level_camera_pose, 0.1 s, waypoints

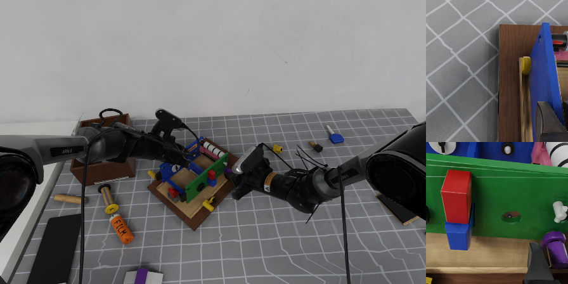R 36 561 377, -66 49 57, 66 2 75, 30. L -100 512 411, 43 78 46, 75 -2 -67, 9. Camera 597, -2 75 66, 100 3 0
R509640344434549557566502575030 L475628353543578546575498433009

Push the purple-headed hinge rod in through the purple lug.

R509640344435550557566500575030 L475628353542579545575498433028
